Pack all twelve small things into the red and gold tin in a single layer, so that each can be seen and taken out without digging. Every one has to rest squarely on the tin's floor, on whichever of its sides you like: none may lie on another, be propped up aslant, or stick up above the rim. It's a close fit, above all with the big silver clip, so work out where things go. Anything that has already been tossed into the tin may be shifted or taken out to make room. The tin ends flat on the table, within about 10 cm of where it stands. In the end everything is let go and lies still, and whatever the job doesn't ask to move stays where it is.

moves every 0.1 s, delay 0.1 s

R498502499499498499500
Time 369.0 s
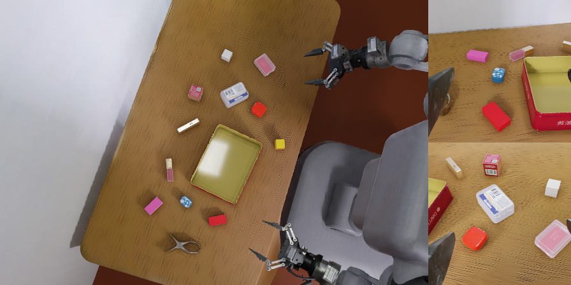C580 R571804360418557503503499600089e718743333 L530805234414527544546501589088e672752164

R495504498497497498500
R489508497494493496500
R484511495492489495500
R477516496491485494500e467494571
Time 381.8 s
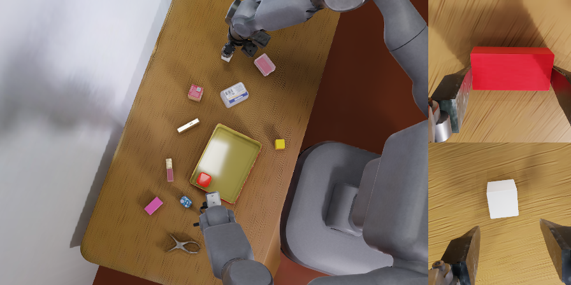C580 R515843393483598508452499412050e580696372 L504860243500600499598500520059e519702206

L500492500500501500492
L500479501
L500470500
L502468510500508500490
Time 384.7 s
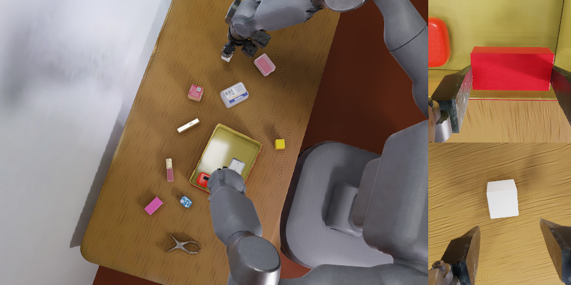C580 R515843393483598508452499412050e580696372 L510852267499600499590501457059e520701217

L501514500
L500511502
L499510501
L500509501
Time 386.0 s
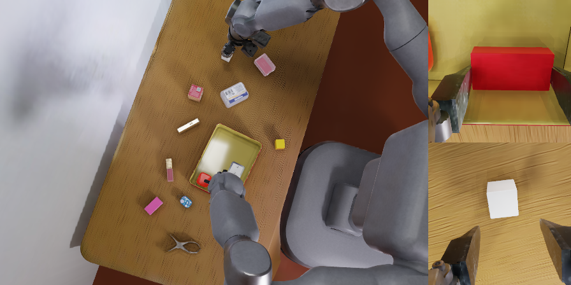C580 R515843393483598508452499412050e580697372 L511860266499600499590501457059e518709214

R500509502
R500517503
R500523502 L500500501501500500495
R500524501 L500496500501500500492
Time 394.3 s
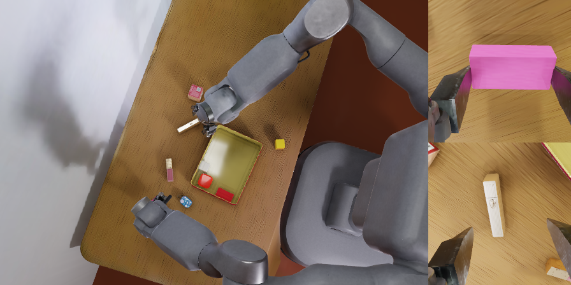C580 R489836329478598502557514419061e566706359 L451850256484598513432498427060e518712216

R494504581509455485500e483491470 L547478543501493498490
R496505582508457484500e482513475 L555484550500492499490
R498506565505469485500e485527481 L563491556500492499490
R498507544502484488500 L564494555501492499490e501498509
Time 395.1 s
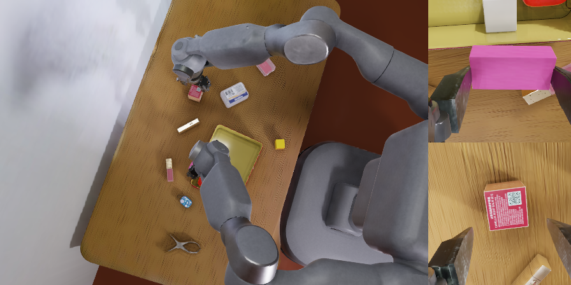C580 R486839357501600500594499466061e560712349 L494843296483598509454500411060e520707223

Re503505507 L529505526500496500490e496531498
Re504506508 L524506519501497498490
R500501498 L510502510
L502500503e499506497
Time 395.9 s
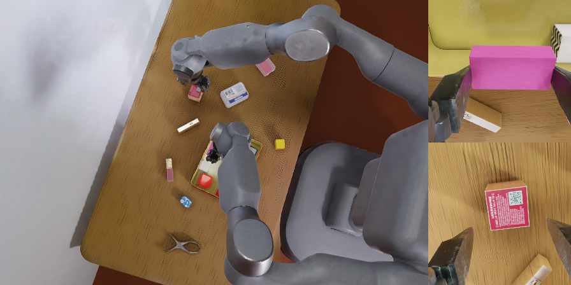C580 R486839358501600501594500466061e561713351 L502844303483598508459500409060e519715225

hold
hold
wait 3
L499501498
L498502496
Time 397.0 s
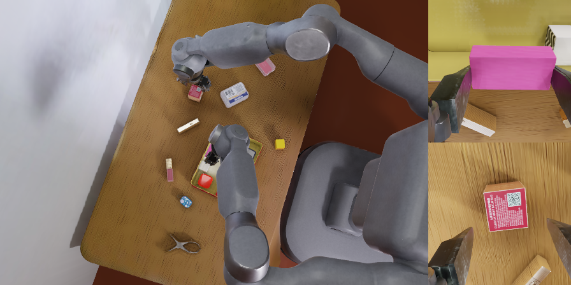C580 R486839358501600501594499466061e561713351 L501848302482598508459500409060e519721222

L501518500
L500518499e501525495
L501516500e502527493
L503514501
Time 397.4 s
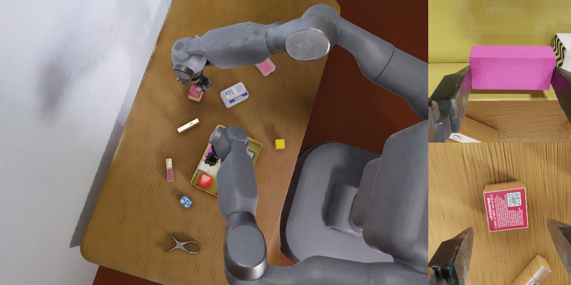C580 R486839358501600501594499466061e561713351 L501855302482598508458500409060e519728222

L501511502
L500510501
L501509501e502517496
L501509500e503519493
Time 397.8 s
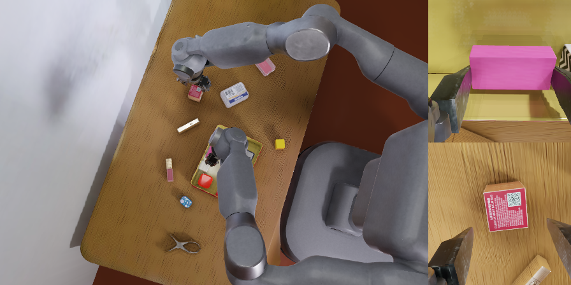C580 R486839358501600501594499466061e561713351 L501858302482598508458500409060e520733221

L500506501
L496503501
L495500501
L498500501e501505498
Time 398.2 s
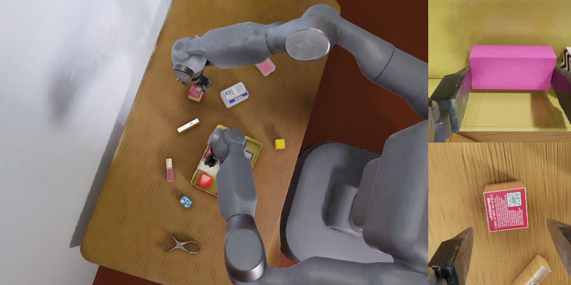C580 R486839358501600501594499466061e561713351 L500860302482598508459500409060e520737220

Le501505498
hold
hold
hold
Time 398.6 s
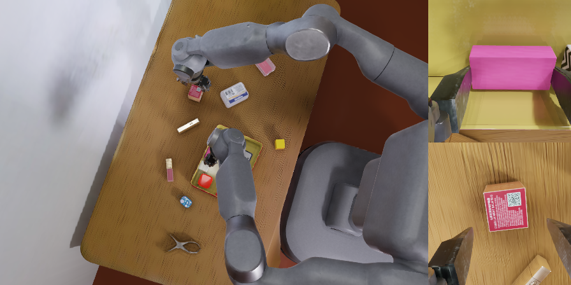C580 R486839358501600501594499466061e561713351 L500860302483598508459500409060e520738219

R500505501 L500500500500499500514
R500509501 L500500500500499500505
R500518500
R500523499 Le501508495
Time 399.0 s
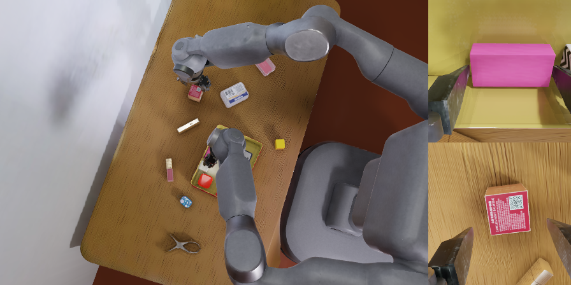C580 R486842358500600501594500465061e561716351 L500860302482598508459500409065e520739219

R501525498 L501496501e501508493
R501523499 L502492501
R500518498500499500495 L502484502
R500514498500499500495 L501479501
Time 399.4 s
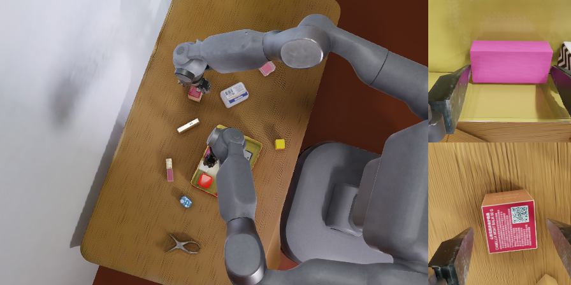C580 R486851358501600501594500466060e560722349 L500857302482598508460500408064e520739217

R500508498500499500475e501512501 L499473499
R500505499500499500477e502509502 L499471496e497494483
R500502497498501500484 L496475482500499499500e498496472
R500501499499501499495 L496482470501498497500
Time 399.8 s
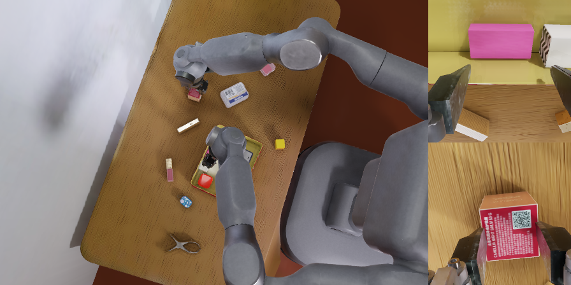C580 R486852358500600501594500467038e560725349 L499847298483598508460500408064e519735209

R500496499 L491488450500496496477
R499492498 L487489439499495496477
R502478493 L485493431499495496483
R506467490 L486496430499495496495
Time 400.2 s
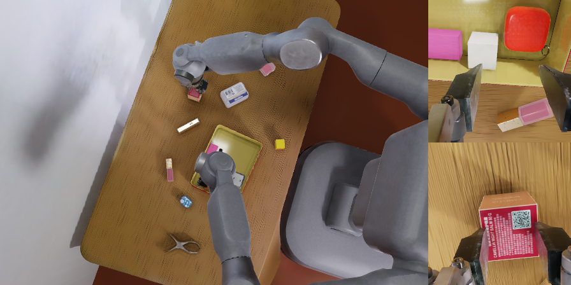C580 R487849357502600501594499466037e561721350 L493843274488599506467502406042e521732190

R511465477500501501500 L486499428498494495500e516496448
R517468465 L485500429498494495500e518497452
R527477449499501499500 L484501429499494496500
R530482444499502499500e510473509 L483502428499494496500
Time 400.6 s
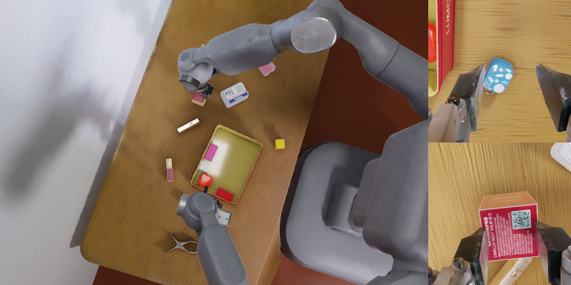C580 R492837346500600502593500463037e563707354 L487843245494600503475501403042e527729171

R534491440499501499500e507481506 L485503436498494496500
R533496439498501500500 L486504446498495497500
R530500446498501499500 L491503465499497498500
R526502455499501499500 L494503476
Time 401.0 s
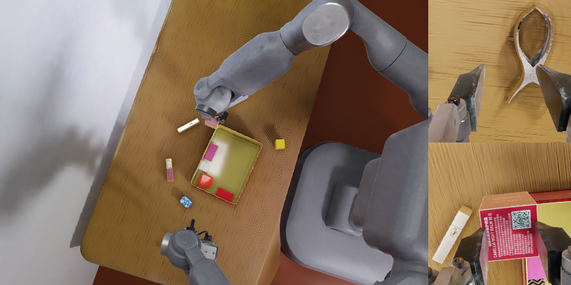C580 R505835324501600501591499460037e565700355 L482844223499600500482500402042e532727161

R517504470e494491487 L498502491e498490501
R513505477e493490484 L500501496e496488504
R505502494
R502501499
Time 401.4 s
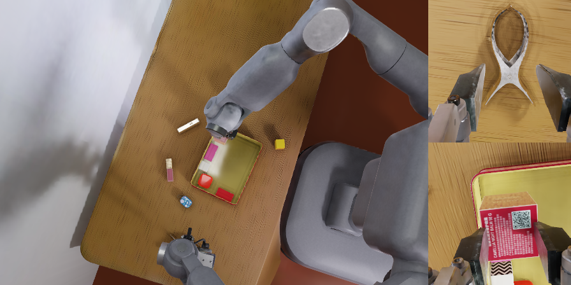C580 R509836315501600500591499459037e564699352 L481844220499600500482500402042e532725160

hold
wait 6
R500504501
R500509503500501500500
R500515502
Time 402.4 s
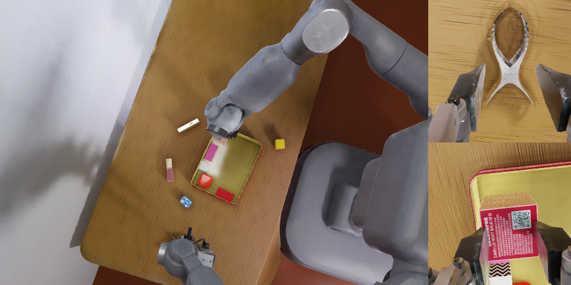C580 R509837316501600501591499459037e563699351 L481844220499600500482500402042e532724161

R501519501e494507491
R501520500e493506489
R500518502
R500516502
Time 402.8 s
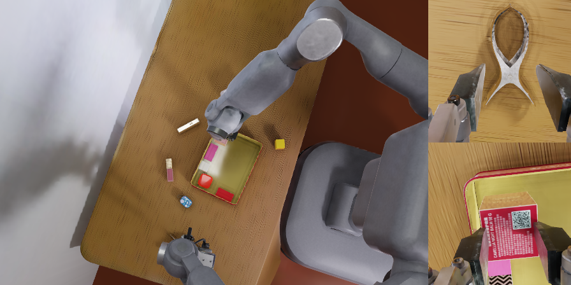C580 R510845316501600501591499459037e561702349 L481844220499600500482500402042e532724161

R500514500
R500512500
R500511500
R500510501
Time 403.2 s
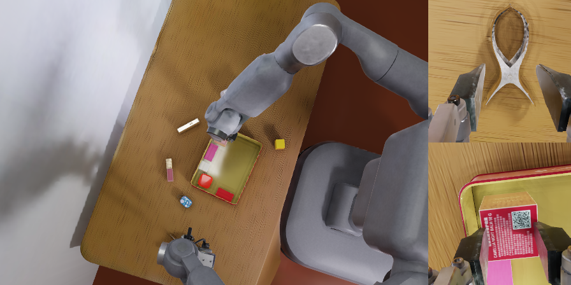C580 R510849316501600501591499458037e560706348 L481844220499600500482500402042e532724161

R500509501
R496506499
R493503497
R495501497
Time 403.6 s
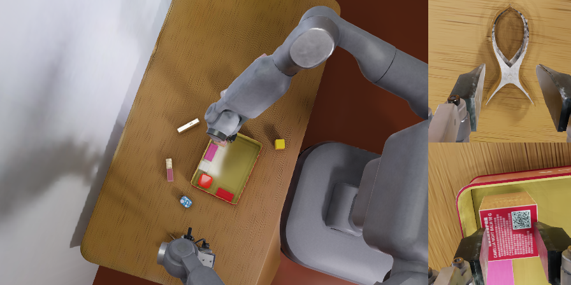C580 R509852315501600501591499458037e559708347 L481844220499600500482500402042e532724161

R498501498
hold
hold
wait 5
R500500500500500500512 L492506501500499500500
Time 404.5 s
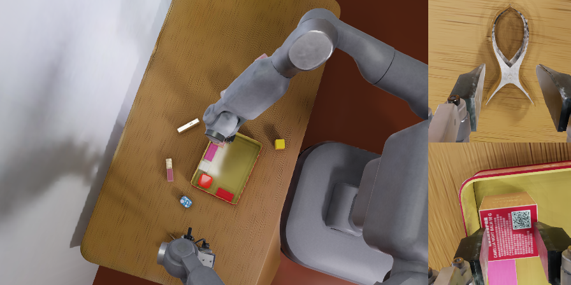C580 R508852315501600501591499459037e559709347 L481844220499600500482500402042e532725162

R500500500500500500512 L485511501500498500500
R500500500500500500509 L481521499
L479526498499498500500e487508523
R500495500 L488529497e489507521
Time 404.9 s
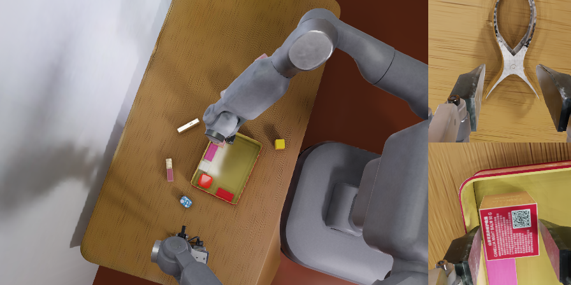C580 R508852315501600501591499459048e559708347 L475851223500600502483501401042e529728166

R500491500 L494527494
R500484500 L499521493499499500493
R500481501 L500515496500499500493
R499481503499501501500 L499508497500499500474e495495508
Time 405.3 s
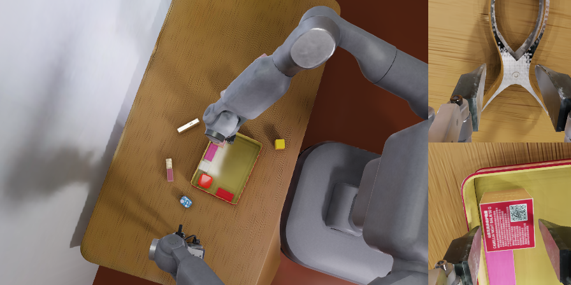C580 R508847315501600501591499459048e560705348 L474859222499600501485501401037e526730172

R499484505499502501500 L500504498499500500477e494490510
R495489517499509502486 L498500497499501500485
R490492527498515503486e510493517 L498499497499500500491
R484496547495525506490e517497528 L499495497499500500491
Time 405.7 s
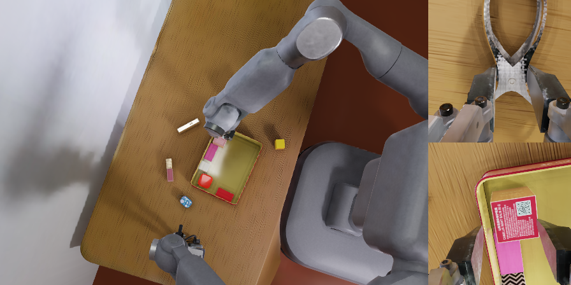C580 R507843319499600498586500449038e564703353 L474861221500600500485500401024e525727174

R478498562494531508500 L499491499500500500491e498486502
R480501567494530506500 L501479502e498477500
R483503557494527505500 L501469503
R488504537495519503500e508503510 L509466519
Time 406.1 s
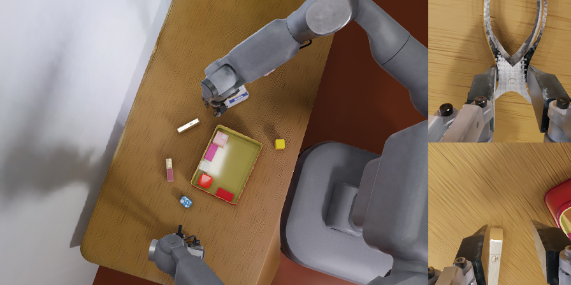C580 R498842342487599492558501419035e570704363 L475853222500600500485500401024e525722174

R493504524496512502500e500498500 L518470531500501501490
R497502514500505501500 L530478550500503500490
R499500508 L535483561500504500490
L539488568501504500490
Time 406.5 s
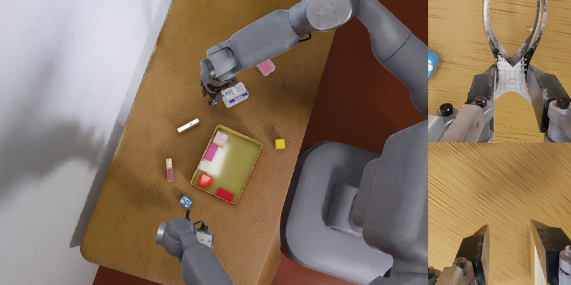C580 R497844347484598490549499413035e571704365 L484844240499600500484499401024e523716179

L539491567501503500490
Re494493491 L540495567500503500490
Re493492490 L540498568500504500490
R501500502 L541501568500504499490e493519543
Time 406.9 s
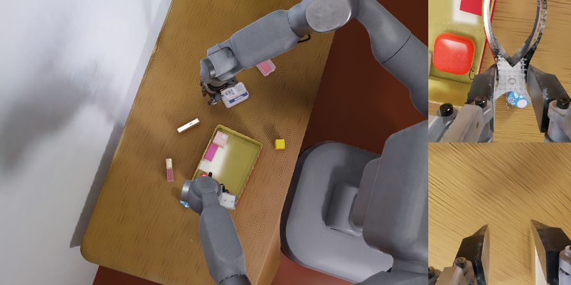C580 R496844347484598490549500413035e571703364 L500841267499600500480500402024e519717194

L540501567e495524544
L540502569501502499490
L538502567
Re496496494 L531503557501502500490
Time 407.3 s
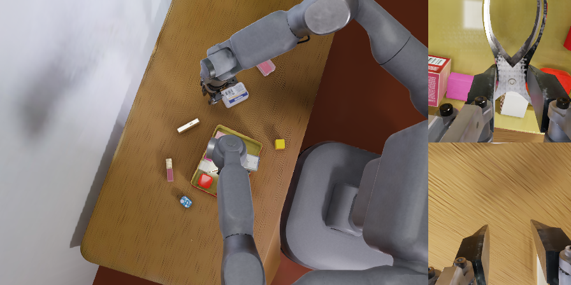C580 R497844348484598491549500413035e570702362 L517842294500600500477500403024e518724213

Re496495493 L526503549e507528535
L516503532e506527521
L513504523
L502502509
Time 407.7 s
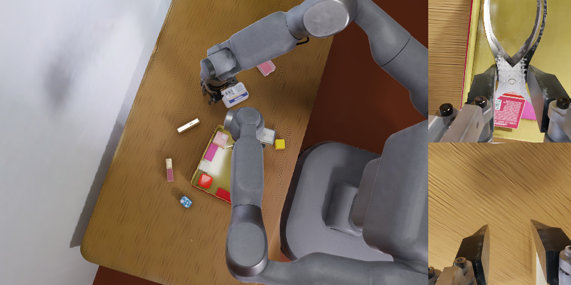C580 R497844348484598491549500413035e569701361 L525843309500600500475500403024e520731225

L499500503
L497500500
L498500500
hold
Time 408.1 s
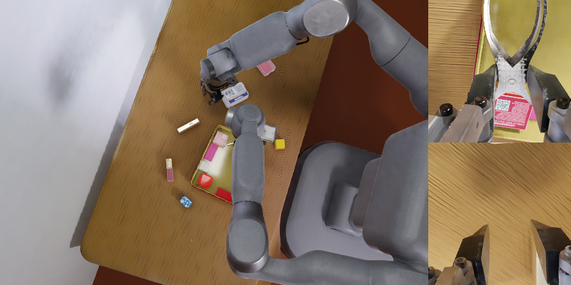C580 R497844348484598491549500413035e569701361 L525843309500600500476500403024e520732227

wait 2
L499501498
L499502496
L500506497
L501510499
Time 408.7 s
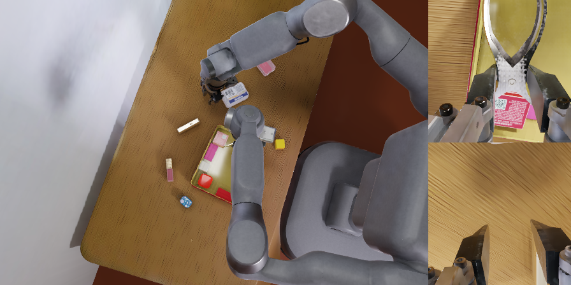C580 R497844348484598491549500413035e569701361 L525844309499600501476501403024e520733226

L500516499e503519499
L500519499e504523499
L503519499
L501517500
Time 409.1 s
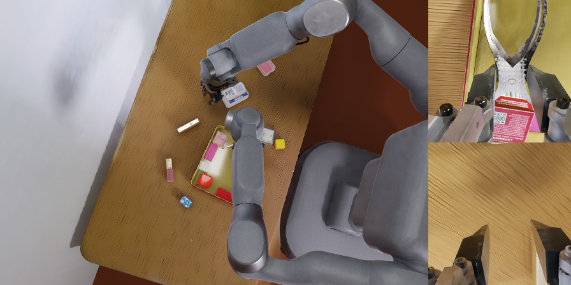C580 R497844348484598491549500413035e569701361 L525851308499600501476500403024e522739226

L500515500
L500515499e505517500
L500513499e505518498
L502511500
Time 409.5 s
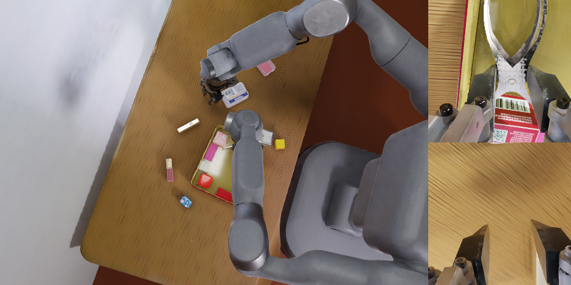C580 R497844348484598491549500413035e569701361 L525856308499600500476500403024e523743226

L500508500
L500507501
L500506503
L500504505e505511503
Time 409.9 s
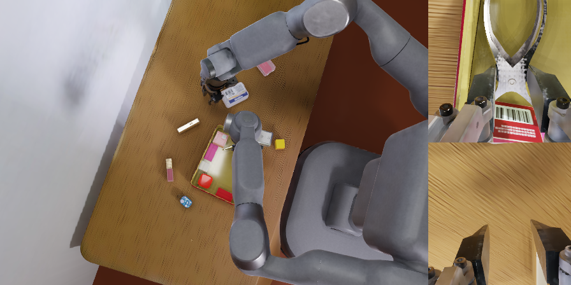C580 R497844348484598491549500413035e569701361 L525859309500600501476500403024e524746226

L499502503e504510501
L502501502
hold
hold
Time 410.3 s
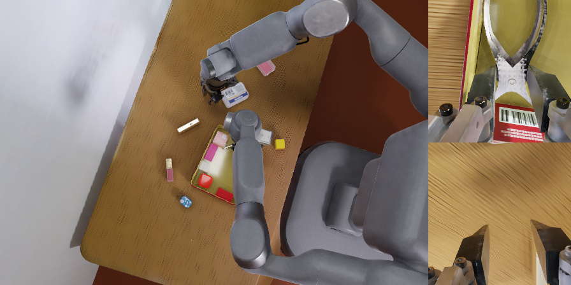C580 R497844348484598491549500413035e569701361 L525860310500600501476500403024e525748227

hold
L500500500500501500514
L500500500500500500509
L500500500500500500506
hold
